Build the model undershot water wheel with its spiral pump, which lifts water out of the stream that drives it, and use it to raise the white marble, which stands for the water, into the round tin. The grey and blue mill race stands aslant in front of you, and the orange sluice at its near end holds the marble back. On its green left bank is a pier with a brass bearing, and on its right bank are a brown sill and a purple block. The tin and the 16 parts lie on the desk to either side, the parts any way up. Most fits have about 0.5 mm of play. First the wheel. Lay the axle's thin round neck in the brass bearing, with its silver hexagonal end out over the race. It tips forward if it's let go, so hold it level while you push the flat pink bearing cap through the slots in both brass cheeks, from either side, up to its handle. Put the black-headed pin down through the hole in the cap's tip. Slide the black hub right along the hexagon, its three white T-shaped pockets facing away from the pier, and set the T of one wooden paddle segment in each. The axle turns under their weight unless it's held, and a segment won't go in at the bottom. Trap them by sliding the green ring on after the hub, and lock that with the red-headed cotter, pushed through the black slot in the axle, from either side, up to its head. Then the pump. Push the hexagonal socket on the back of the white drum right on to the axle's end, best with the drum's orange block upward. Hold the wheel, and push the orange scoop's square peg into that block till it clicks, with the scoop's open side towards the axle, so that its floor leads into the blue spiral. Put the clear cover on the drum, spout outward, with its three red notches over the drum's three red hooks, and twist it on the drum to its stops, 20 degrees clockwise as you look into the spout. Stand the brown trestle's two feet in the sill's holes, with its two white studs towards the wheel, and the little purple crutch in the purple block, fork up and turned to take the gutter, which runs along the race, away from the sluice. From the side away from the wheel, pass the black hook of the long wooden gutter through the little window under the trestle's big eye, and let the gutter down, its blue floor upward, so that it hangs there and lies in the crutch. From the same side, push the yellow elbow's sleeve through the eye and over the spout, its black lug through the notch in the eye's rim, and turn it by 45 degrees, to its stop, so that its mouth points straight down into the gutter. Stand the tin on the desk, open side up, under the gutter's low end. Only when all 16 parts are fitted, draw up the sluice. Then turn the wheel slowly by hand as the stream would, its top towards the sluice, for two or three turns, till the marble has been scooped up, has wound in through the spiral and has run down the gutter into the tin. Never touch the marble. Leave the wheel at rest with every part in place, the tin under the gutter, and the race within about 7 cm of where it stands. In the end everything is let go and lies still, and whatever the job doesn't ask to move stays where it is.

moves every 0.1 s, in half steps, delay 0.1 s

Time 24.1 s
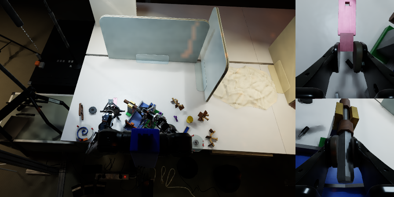C561 R487789388422524558552473581018e550755316 L448791388507573568600498492020e429750304

L552486434504558502490
L552486440506558502490
L542488451504548500490
L531492461502536500490
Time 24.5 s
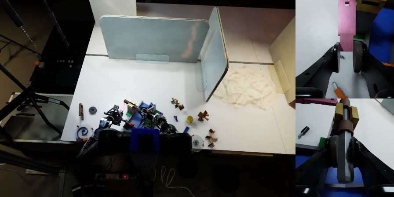C561 R487789388422524558552473581018e550755316 L457788378530570565590501457020e422745297

L525496473500524500490
L508498490502508500490
L496498498
L496498500
